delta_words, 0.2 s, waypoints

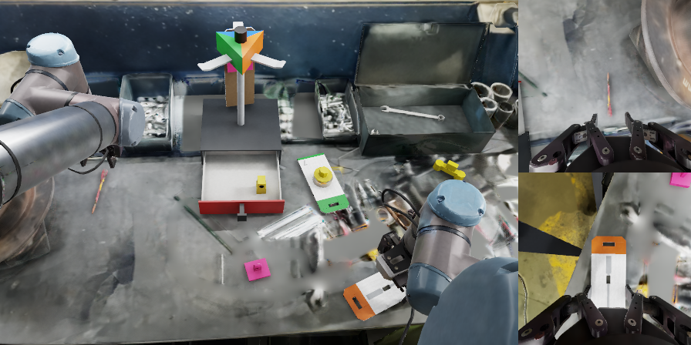R 307 839 343, -1 100 0, -45 0 90, 70. L -339 791 602, 0 100 0, -100 0 6, 60. Camera 847, 3 81 59, 100 -3 0

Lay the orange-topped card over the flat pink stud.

R up 6 away 1 close 10 L right 0 open 1
